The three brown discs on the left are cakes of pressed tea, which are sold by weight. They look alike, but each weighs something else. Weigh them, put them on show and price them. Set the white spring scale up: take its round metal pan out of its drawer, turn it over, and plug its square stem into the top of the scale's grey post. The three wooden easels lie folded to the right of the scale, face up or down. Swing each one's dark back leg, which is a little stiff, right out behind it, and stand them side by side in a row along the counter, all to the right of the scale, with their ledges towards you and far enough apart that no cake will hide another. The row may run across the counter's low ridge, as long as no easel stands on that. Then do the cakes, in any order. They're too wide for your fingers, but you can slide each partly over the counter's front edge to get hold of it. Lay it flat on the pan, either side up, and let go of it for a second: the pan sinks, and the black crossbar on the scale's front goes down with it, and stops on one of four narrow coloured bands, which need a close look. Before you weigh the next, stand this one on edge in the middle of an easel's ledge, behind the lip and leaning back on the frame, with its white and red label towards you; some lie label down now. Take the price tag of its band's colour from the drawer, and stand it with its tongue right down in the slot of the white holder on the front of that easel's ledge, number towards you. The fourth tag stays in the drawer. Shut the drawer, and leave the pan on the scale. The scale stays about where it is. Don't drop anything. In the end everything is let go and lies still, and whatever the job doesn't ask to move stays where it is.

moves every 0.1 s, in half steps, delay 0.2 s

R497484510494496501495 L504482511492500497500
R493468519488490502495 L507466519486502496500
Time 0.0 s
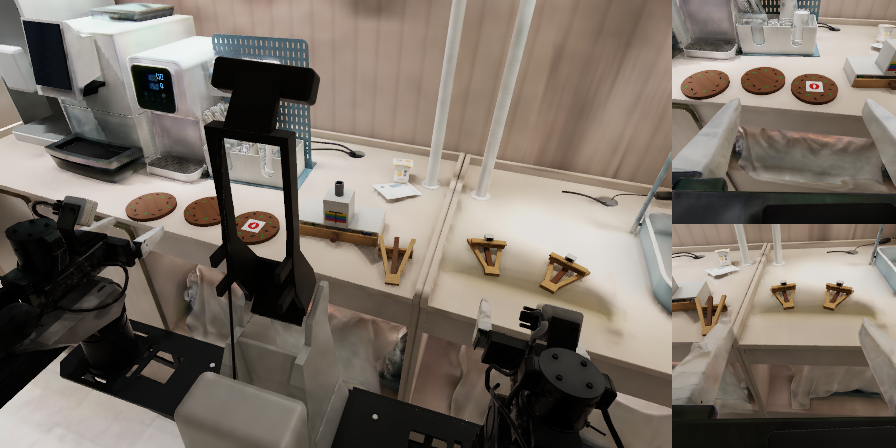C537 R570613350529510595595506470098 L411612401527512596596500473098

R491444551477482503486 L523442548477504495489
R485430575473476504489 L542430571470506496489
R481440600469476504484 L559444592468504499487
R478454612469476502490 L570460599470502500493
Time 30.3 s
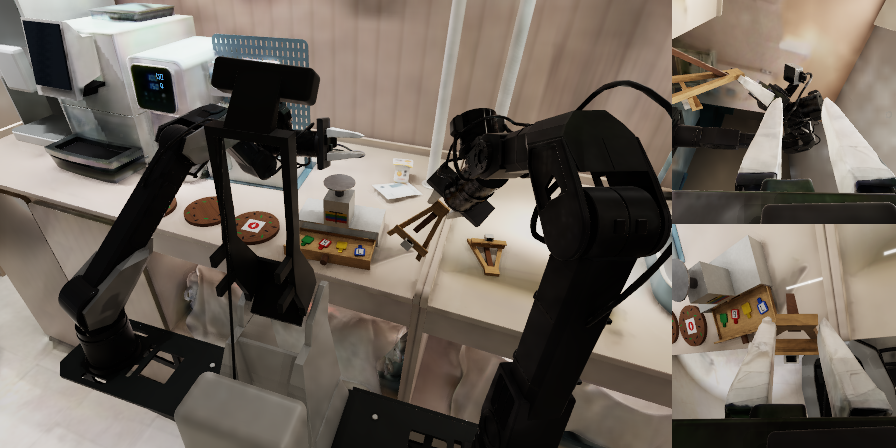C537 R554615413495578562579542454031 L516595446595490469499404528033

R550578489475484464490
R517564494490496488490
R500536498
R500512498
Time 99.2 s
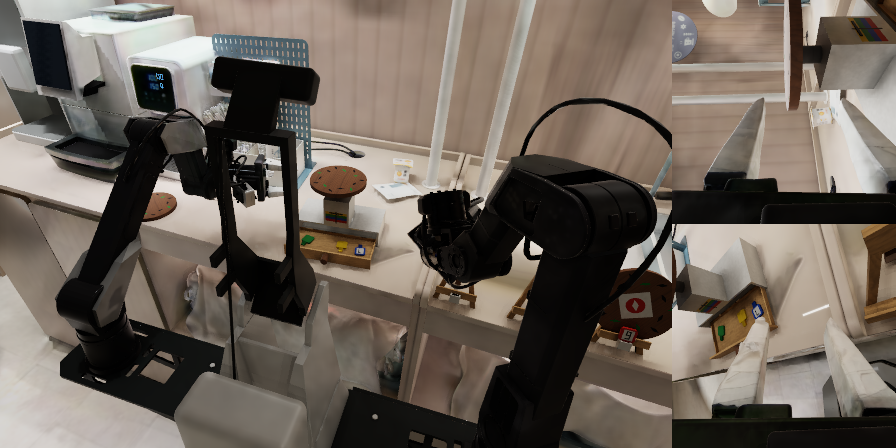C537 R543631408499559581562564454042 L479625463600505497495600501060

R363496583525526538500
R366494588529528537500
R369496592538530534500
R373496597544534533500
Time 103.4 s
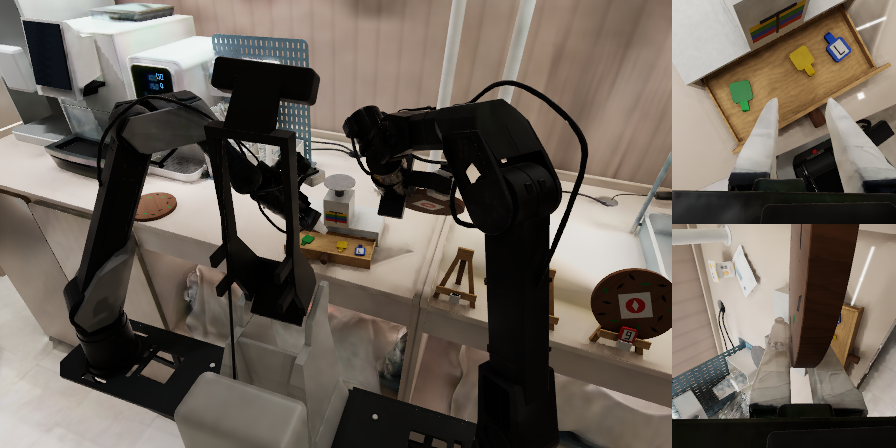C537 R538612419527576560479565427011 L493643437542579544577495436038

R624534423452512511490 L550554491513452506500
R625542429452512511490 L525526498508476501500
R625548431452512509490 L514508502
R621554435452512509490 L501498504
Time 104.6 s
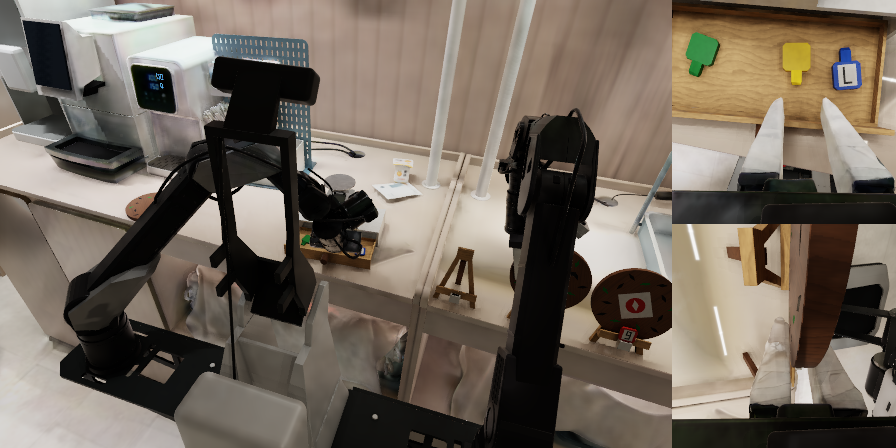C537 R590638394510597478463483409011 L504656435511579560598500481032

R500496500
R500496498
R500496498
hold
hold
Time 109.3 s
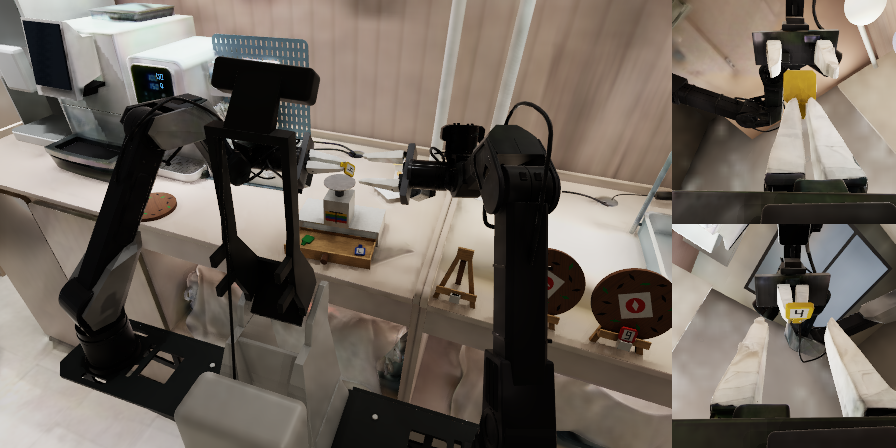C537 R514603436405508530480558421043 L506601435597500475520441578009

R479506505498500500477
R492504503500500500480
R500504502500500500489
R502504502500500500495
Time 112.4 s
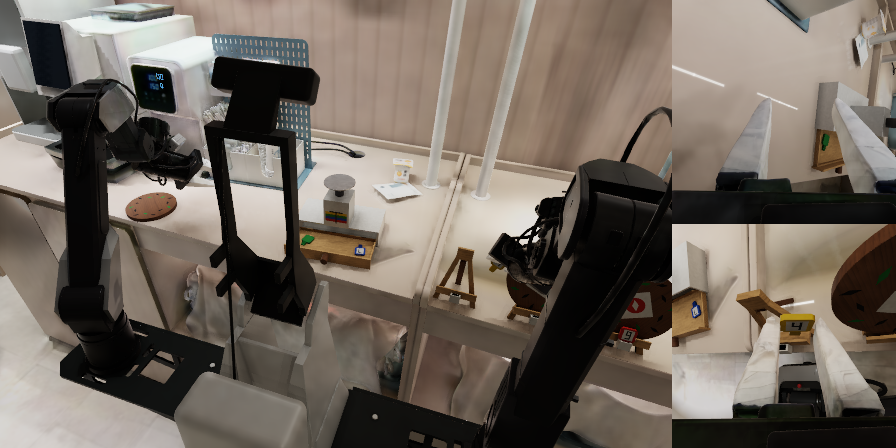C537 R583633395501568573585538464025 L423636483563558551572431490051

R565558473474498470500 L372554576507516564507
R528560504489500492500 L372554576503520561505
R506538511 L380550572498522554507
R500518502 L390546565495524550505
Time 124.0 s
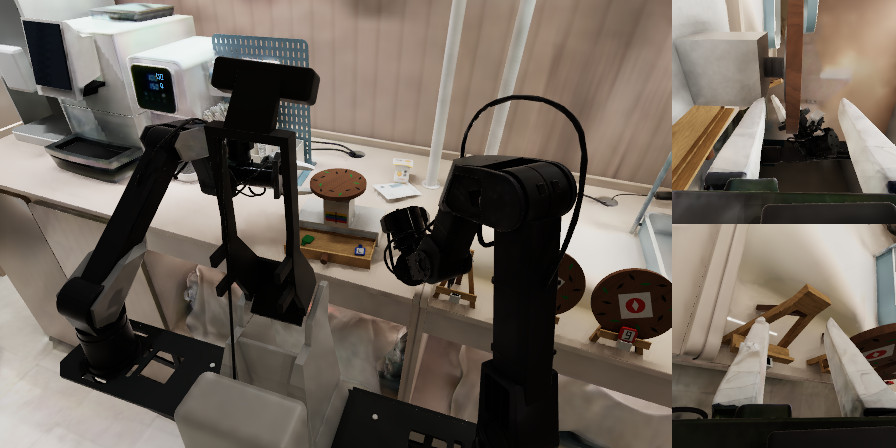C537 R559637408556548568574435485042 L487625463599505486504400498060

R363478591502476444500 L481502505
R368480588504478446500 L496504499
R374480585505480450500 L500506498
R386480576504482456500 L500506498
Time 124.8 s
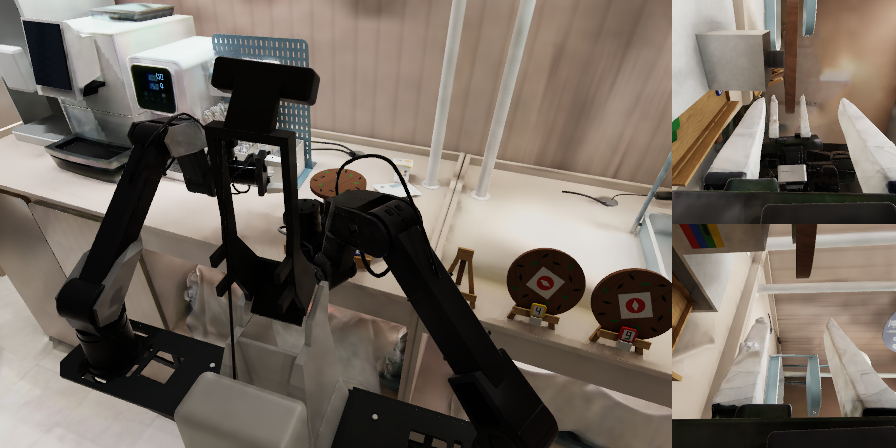C537 R513628440554505584506400502042 L479625465599505488504400498060

R485492506
R496492499
R498496500
R498496500
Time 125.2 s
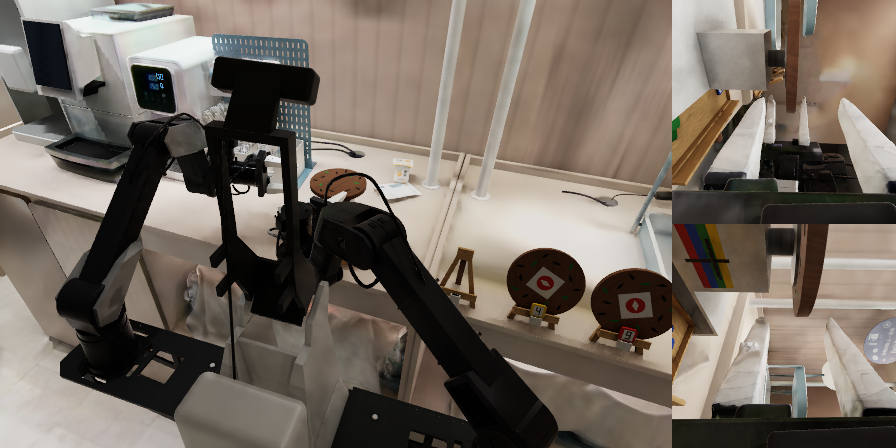C537 R507629443552501585499400501042 L479625465599505488505400498060

R498496500
R498496498
R498496498
hold
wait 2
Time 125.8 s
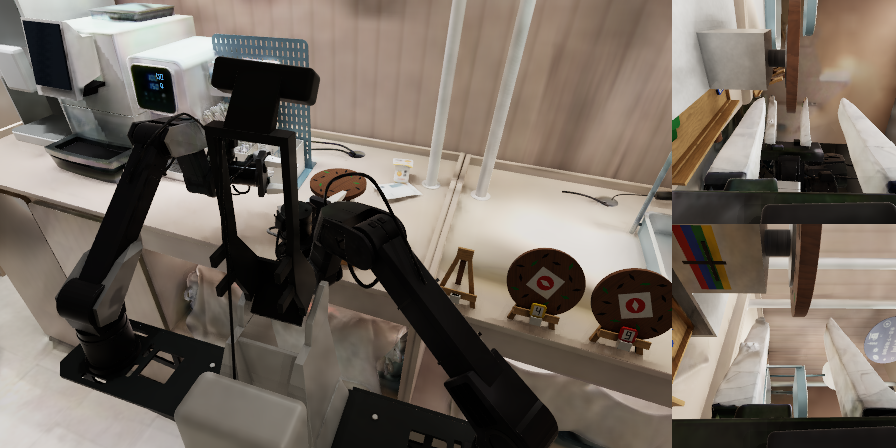C537 R507628443552500585499400501042 L479625465599505488505400498060

hold
R510496514
R520492529
R534494547
R542496559
R537500552
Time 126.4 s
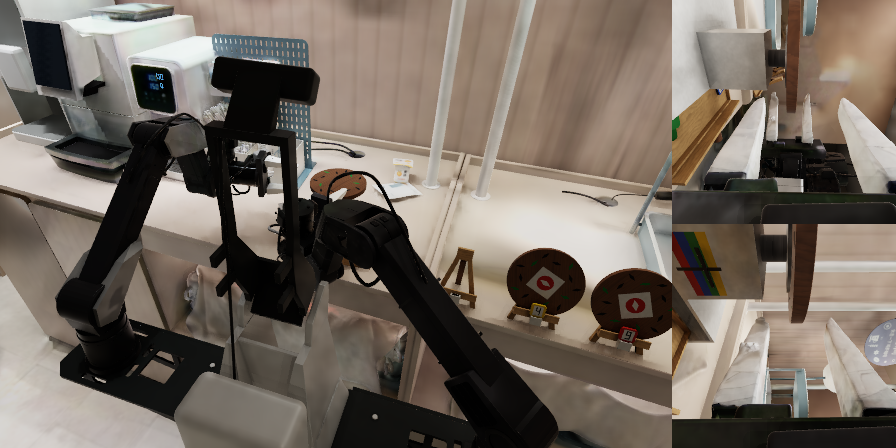C537 R508627446551500586500400500042 L479625465599505488505400498060

R530504543
R517508525500500498460
R508504511500500498460
R504504503500500498472
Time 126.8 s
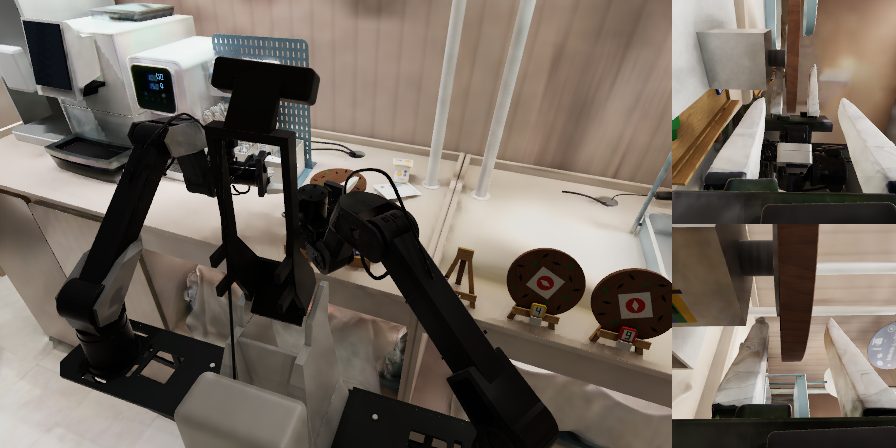C537 R514625455552500586501400499035 L479625465599505488505400498060

R502502500500500500490
R502502500500500500490
R502502502498500498490
R502478502 L501514490507490507500
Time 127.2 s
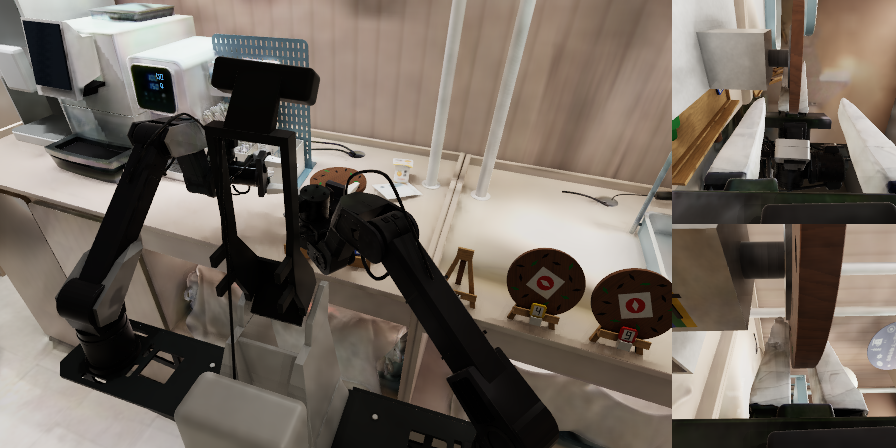C537 R515626456551499586500400499011 L479625465599505488505400498060

R502454500 L501526482514478514500
R516438472489498508490 L502542460524468532490
R532428444477496517490 L503554450536460548490
R549444414465494521490 L503558438539468564487
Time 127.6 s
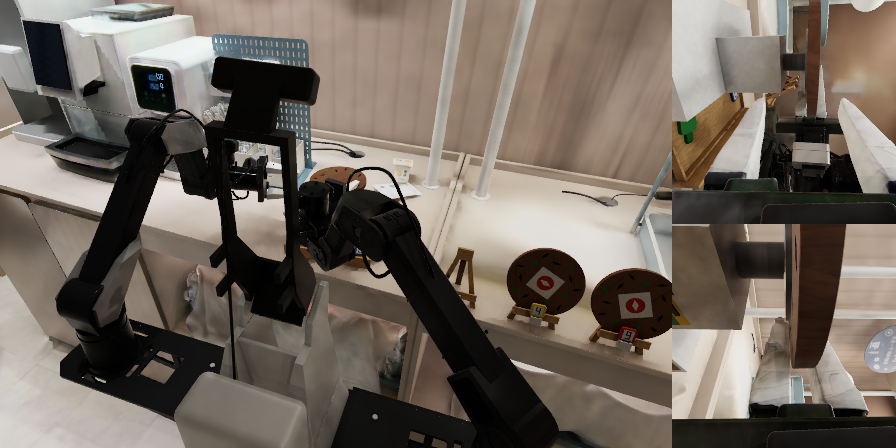C537 R515624455551502586500400502011 L479630464599513500513401490058

R559462399460494526490 L504558434542478573492
R571484385450492527490 L503552438543490581490
R582494379443490528490 L507550438544500585493
R596494379443492532490 L508546445544510587491
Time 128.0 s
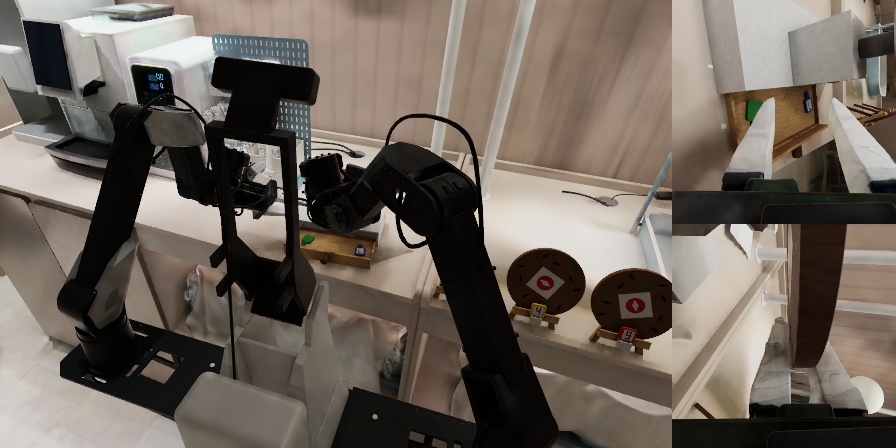C537 R523617440543532584516405527011 L479643455580551532560426471043

R602492385442492536490 L508546445540516589494
R610504395440492538490 L510534459529516567494
R615514402440494538490 L514520472520514545500
R623524417440496538490 L506512489511506524500
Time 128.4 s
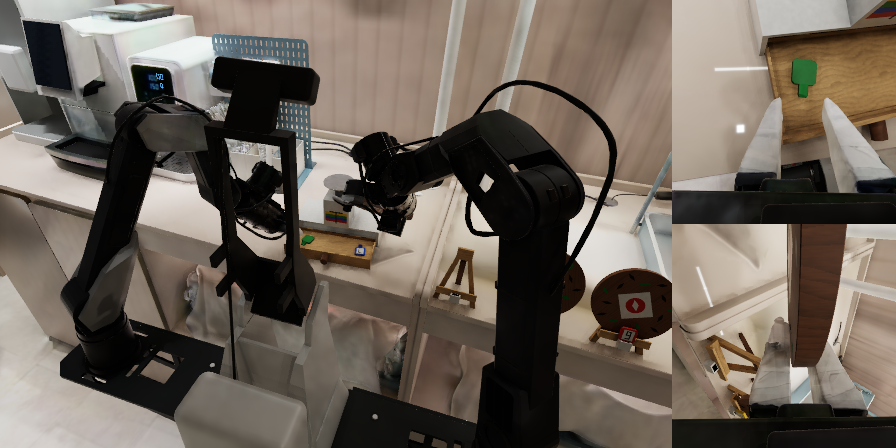C537 R539620416523573564531432566011 L478653445541577549587484453033

R626530427440496538490 L505506497503502507500
R628536442440496536490
R625544449440498536490
R589550489449502529490
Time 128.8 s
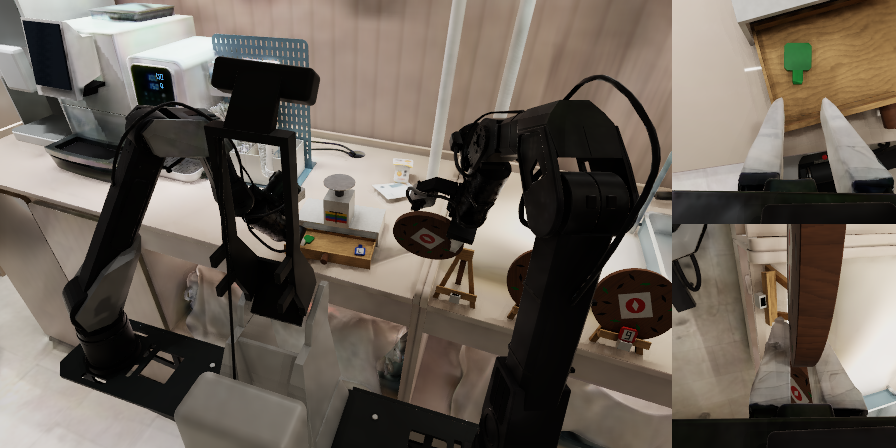C537 R561625399497596527537476590011 L479655442531579553586501448031

R557552522457504520490
R523540540472500514490
R513530532480500509490
R508510517493500503490
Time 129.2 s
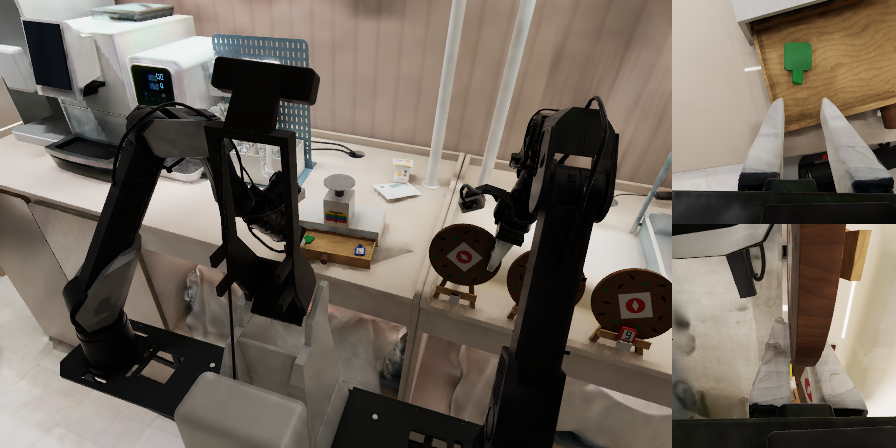C537 R577636397479598494537514592011 L479655442531579553586501448031

R503500508
R500494502
R500494500
R500496500
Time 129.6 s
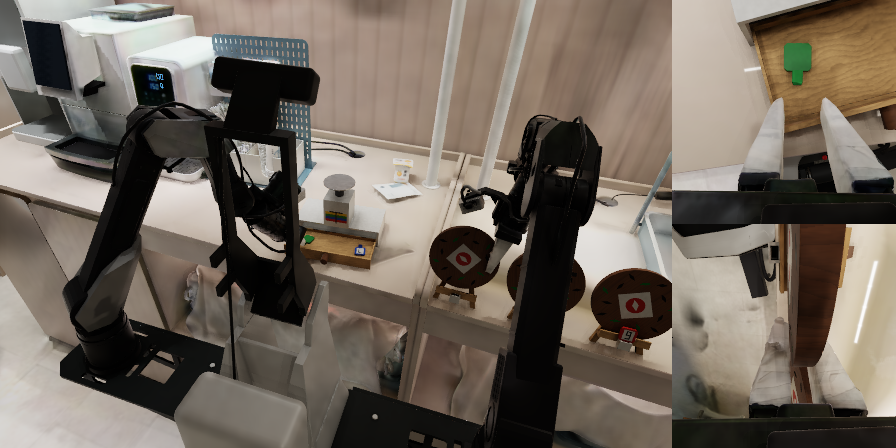C537 R578639400477596487537521591011 L479655442531579553586500448031

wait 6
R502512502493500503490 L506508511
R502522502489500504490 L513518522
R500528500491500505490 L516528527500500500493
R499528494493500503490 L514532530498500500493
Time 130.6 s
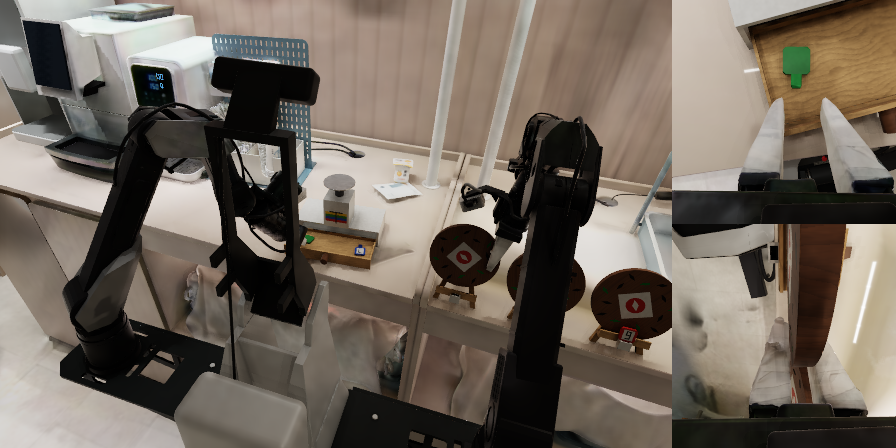C537 R578639401476596487536521591011 L480656444531579553586501448031

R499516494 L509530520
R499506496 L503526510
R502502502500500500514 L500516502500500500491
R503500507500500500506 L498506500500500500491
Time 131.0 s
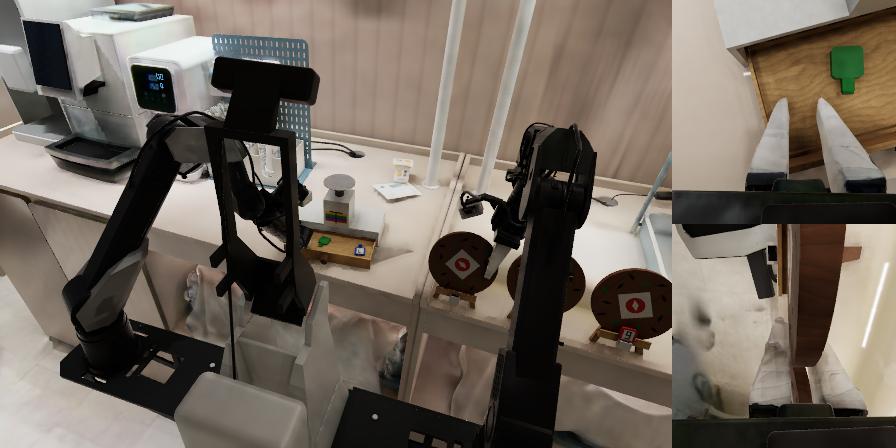C537 R578643400474595483536526590011 L482661448531579553586500449025

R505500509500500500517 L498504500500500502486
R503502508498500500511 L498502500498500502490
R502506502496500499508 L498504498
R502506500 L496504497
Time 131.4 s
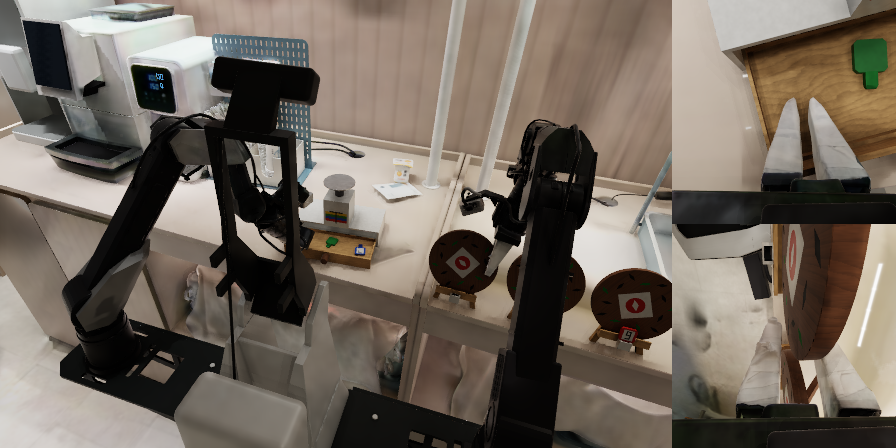C537 R578642402475596485536524590025 L483662449532578553586500449009

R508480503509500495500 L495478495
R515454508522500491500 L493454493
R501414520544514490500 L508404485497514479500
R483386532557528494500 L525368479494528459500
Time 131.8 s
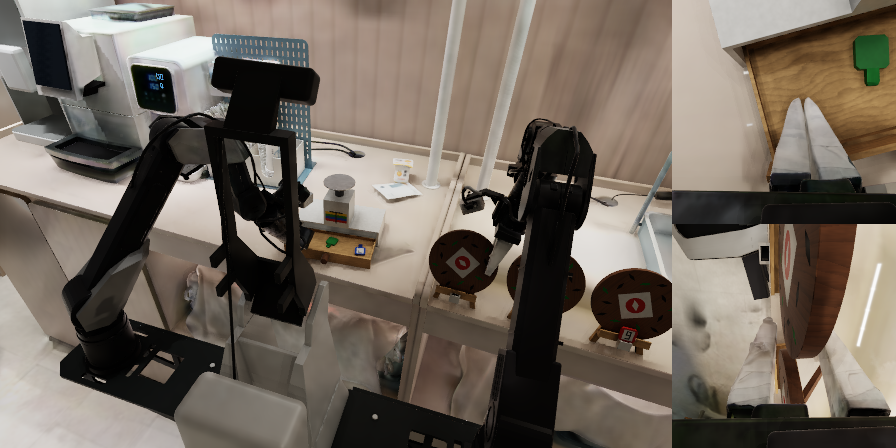C537 R579640403476596488536521591030 L482661448530580552586501449004

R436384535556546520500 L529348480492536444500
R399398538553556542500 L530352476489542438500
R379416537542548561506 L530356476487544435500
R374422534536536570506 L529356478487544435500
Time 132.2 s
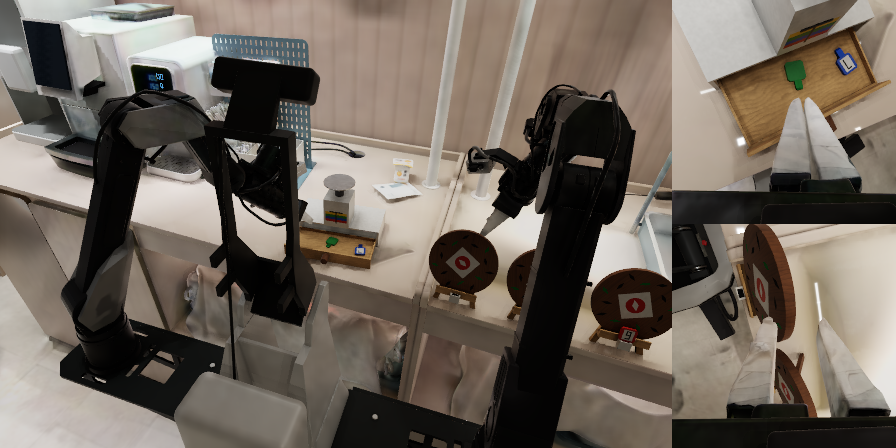C537 R572618411473591531560491580030 L488638442562570536569474432004

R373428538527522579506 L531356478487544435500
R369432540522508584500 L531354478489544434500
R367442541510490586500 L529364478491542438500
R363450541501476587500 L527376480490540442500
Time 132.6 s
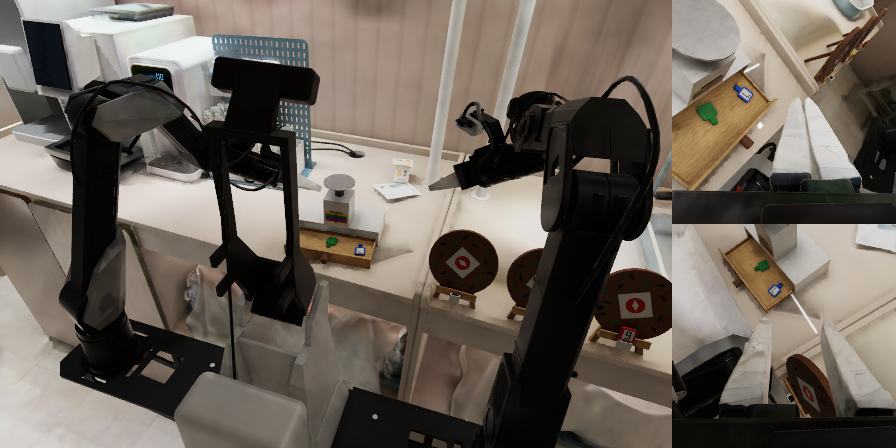C537 R548599419443557559577513562037 L494611435593536502524442422004

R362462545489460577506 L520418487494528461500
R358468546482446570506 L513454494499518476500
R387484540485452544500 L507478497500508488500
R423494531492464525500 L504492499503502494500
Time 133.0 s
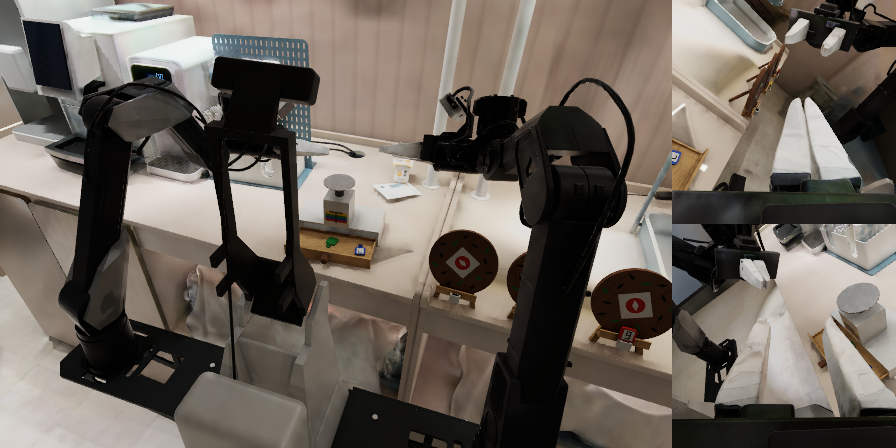C537 R522586426412515544545554571041 L499590431597503478485435426004

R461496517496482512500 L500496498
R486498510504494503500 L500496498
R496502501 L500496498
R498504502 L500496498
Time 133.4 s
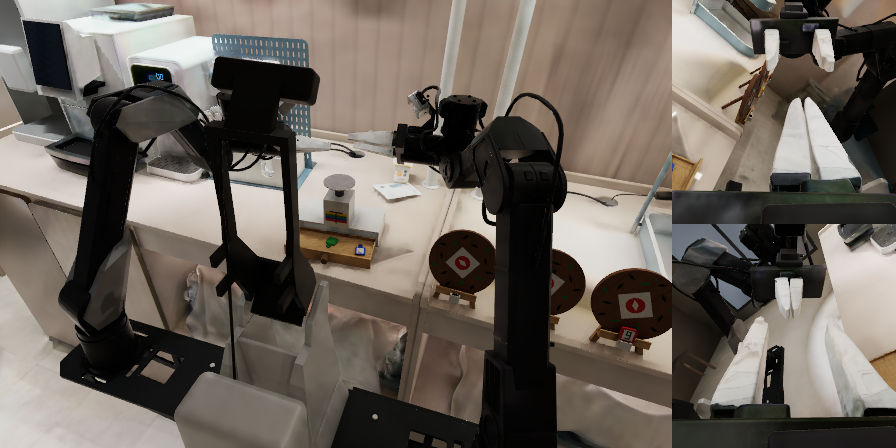C537 R509585431403501524519564574043 L499588431597500476481436426004

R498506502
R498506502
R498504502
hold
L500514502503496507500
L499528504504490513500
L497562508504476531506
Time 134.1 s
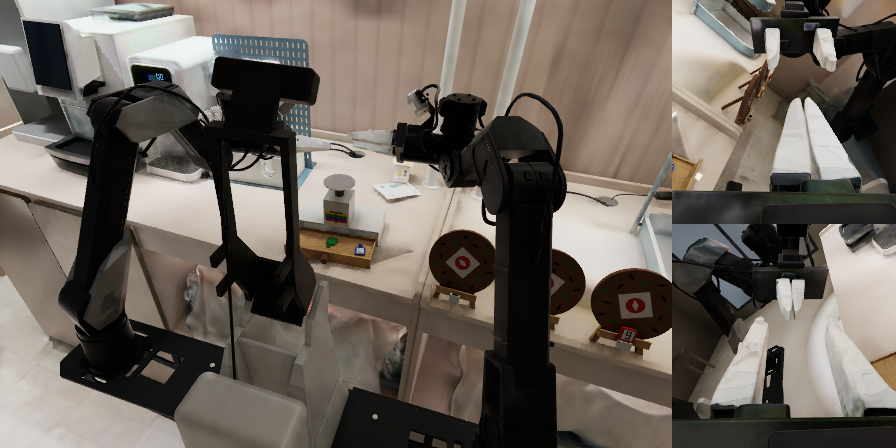C537 R509584431403501524519564575043 L499589431597500476482436425004

L495590509508466546506
L493612505506460555509
L493620505508458558506
L493626503508458558508
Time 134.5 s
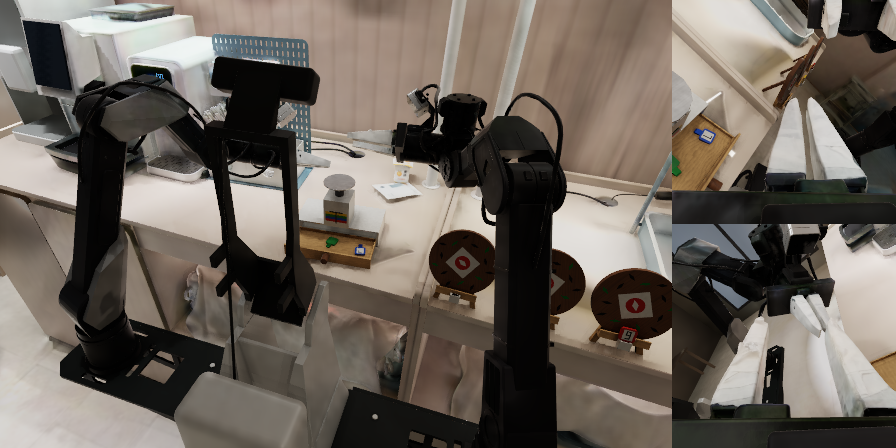C537 R509584431403501524519564575043 L499602435597523497512440421010

L493626503510458558505
L495628503510460558508
L496634501507460560506
L496630501508460558508
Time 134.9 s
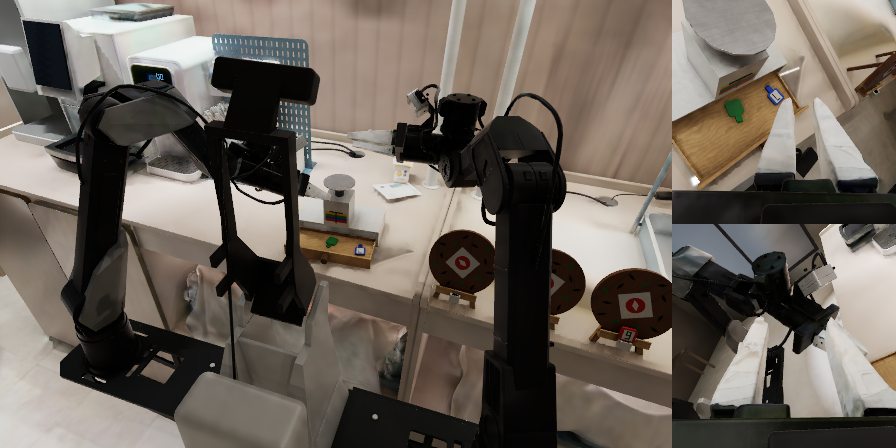C537 R509584431403501524519564575043 L497625439576557531558461429019

L500620500508464554505
L502592498504476541505
L502566498502484529500
L502532500502492514500
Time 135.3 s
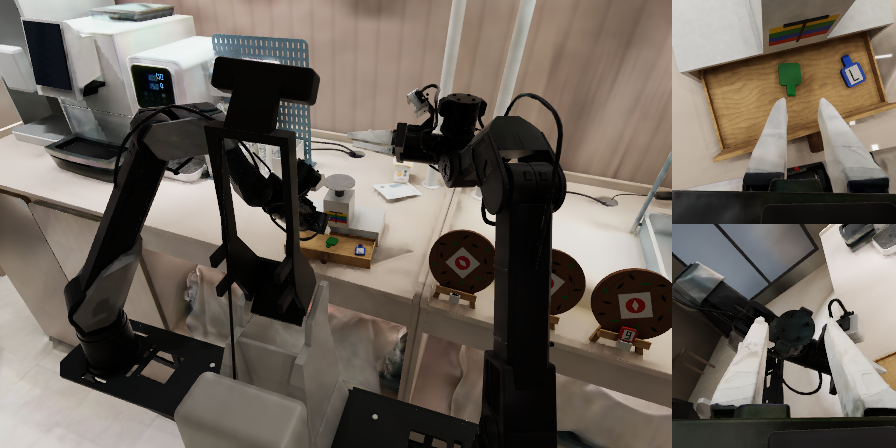C537 R509584431403501524519564575043 L495649441538576552586492449028

L505512497
L501504496
hold
hold
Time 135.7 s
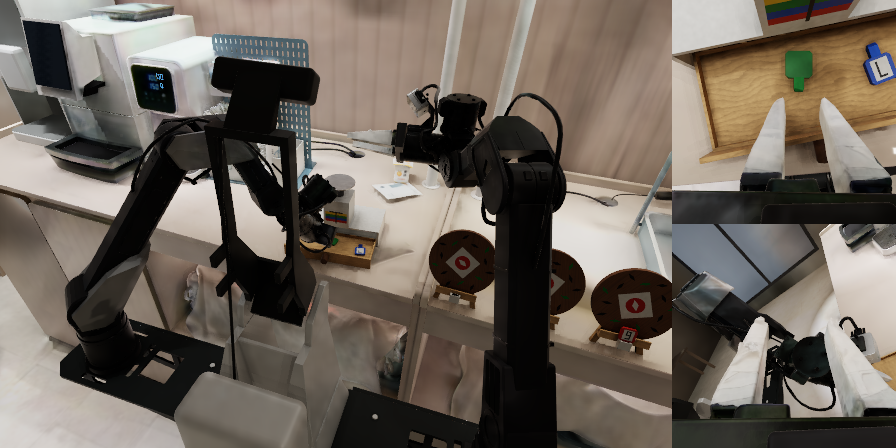C537 R509584431403501524519564575043 L495655441529579555589500454029

L508520513500498502496
L516538529
L514546528
L507542521
L502522512500498500489
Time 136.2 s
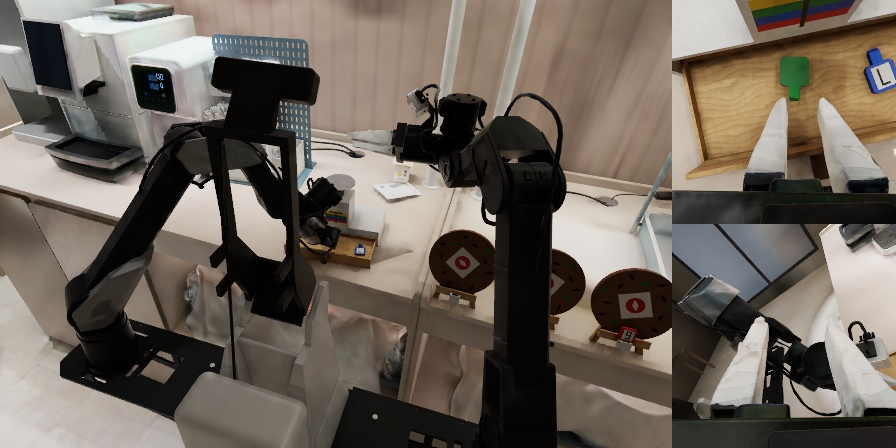C537 R509584431403501524519564575043 L497659444528579555589501454027

L501508506500500500489
L498506502498500500493
L498504500
L496504501
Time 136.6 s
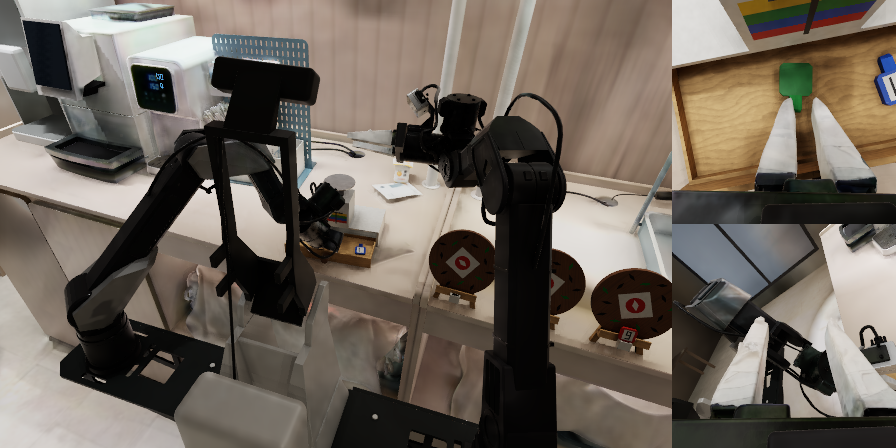C537 R509584431403501524519564575043 L499662446528578555589500455017

L496504501
L498504502
L498502502500500502492
L498502502500500502492
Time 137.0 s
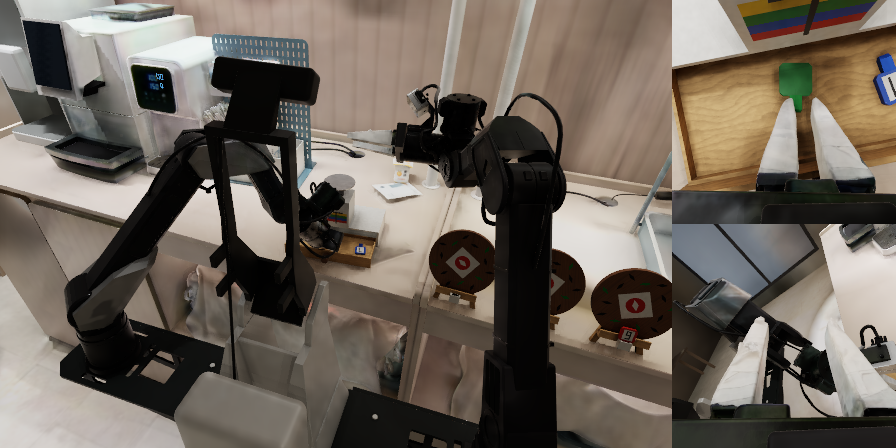C537 R509584431403501524519564575043 L499662446528578555589500454016

L496502499
hold
hold
hold
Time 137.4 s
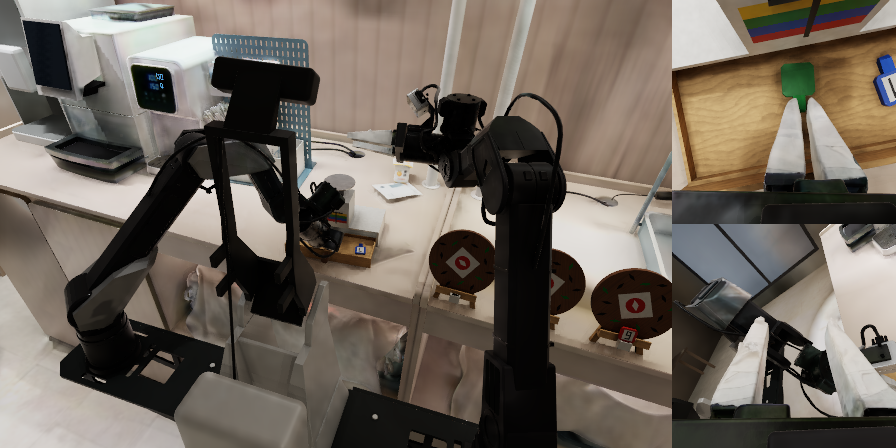C537 R509584431403501524519564575043 L499662446528579555589500454009

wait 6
R509506495483502506500 L497476495
R517512492468504512500 L495450491
R539524483441510520500 L509404483487508476500
R556530478420514525500 L530362476475518448500
R552528479432514520500 L531342478466520430500
R539518483453510515500 L530346476460522426500
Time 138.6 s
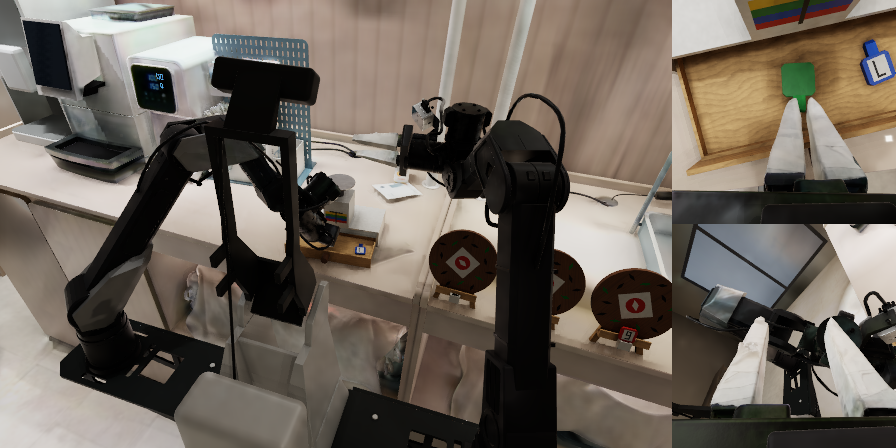C537 R512588429404499526512586549043 L498654441536582545586490450009

R522508491478506509500 L528354476460522426500
R509504495 L528356476460522426500
R504500499 L528356476461524424500
L526356475461524424500
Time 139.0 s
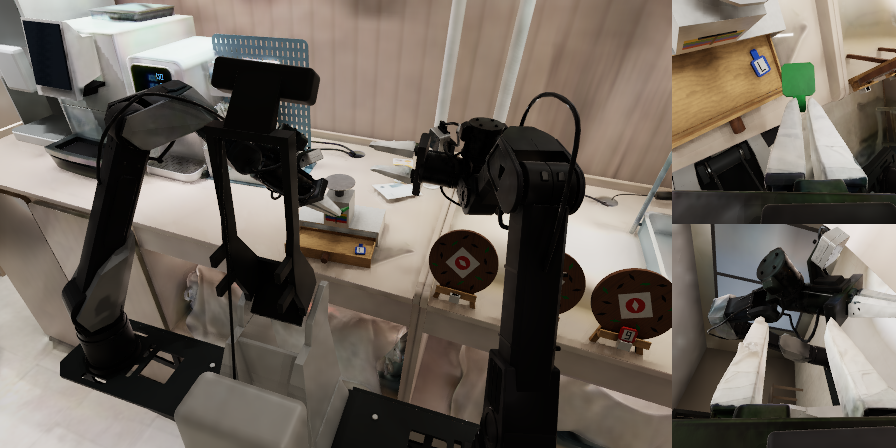C537 R518591427405498532506597522043 L504627434577563511559437450009

L522370477465522432500
L520380477471522437500
L515414482483516453500
L510444485489512466500
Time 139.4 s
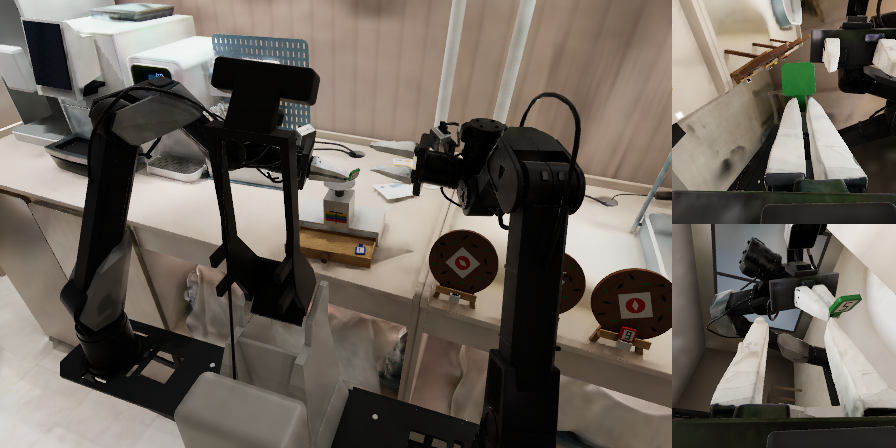C537 R518591427405498532506597522043 L508601428597519484514406470009

L505470491496506483500
L505484495503504492500
L503488496505502495500
L503488496505502497500
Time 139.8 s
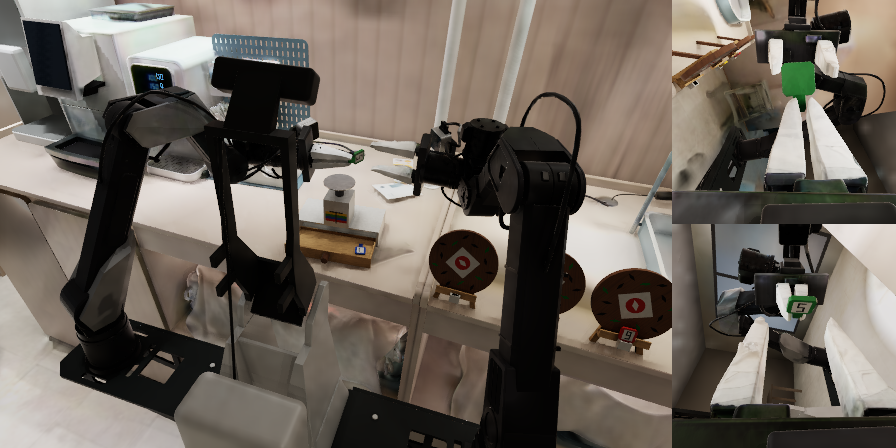C537 R519591427405498533506597522043 L509593426597501477496402479009

L503488496
L503486496
L502490498
L500492498
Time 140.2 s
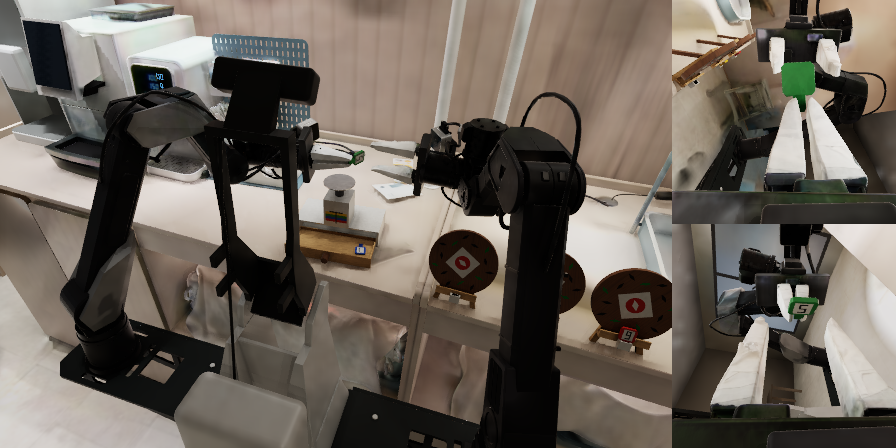C537 R519591427405498533506597522043 L509593426597501476496402479009

L500494498
L500496500
hold
hold
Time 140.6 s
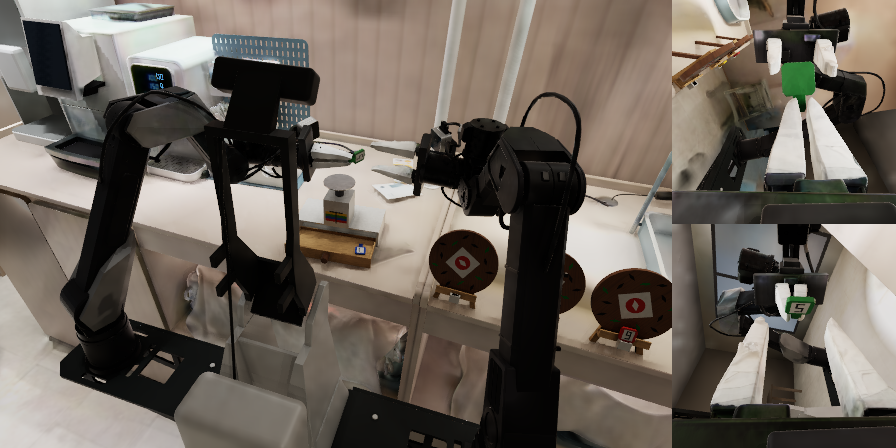C537 R519591427405498533506597522043 L509593426597500476495402478009

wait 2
R482502510495498503500
R465504517493498509500
R455504518495496507495
R458508514497496506495
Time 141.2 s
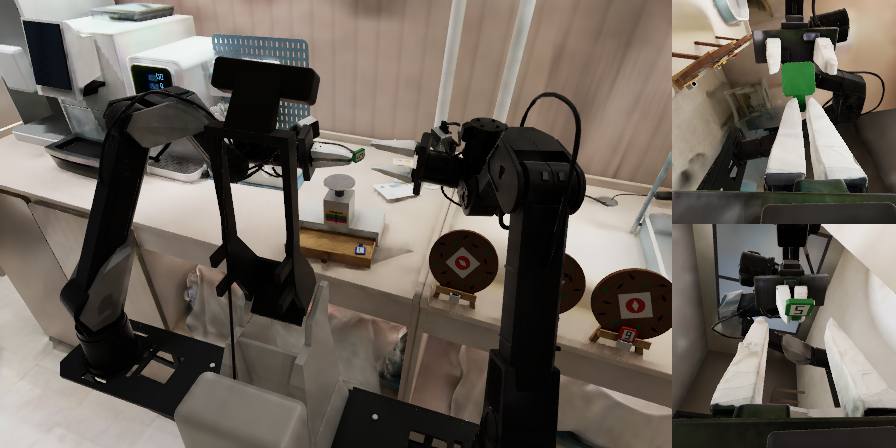C537 R518590428406497533504598520043 L509592426597500476495403478009

R477502509500498502478
R490500503502498500480
R496500501500500500488
R498500502500500500495
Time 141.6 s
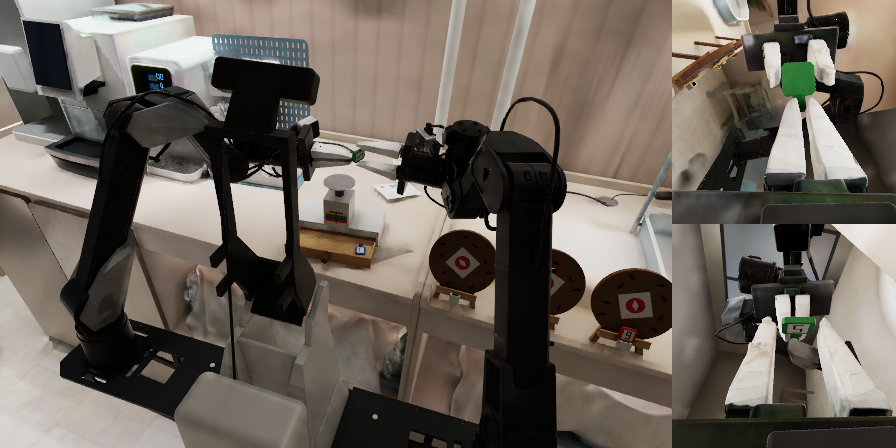C537 R512591430405495532501598518028 L509592426597500476495403478009

R498500502500500500495
R498500502500500500495
R498498502500500500505 L500502500500500500515
L500502500500500500515
L500502500500500500511
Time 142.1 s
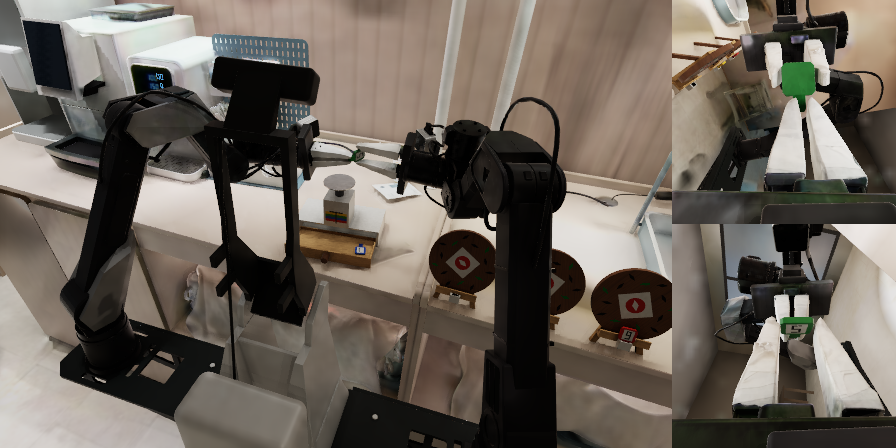C537 R512591430405495532501598518025 L509592426597500476494403478011

hold
hold
hold
hold
